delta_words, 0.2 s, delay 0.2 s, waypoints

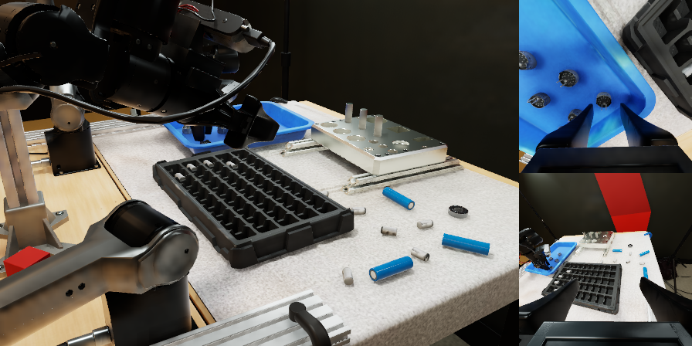R -25 152 525, 62 44 65, 67 14 -73, 100. L -130 333 998, 0 100 0, -24 0 -97, 43. Camera 375, 0 40 92, 100 0 0

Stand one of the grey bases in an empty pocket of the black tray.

L right 3 away 3 tipright 1 close 1
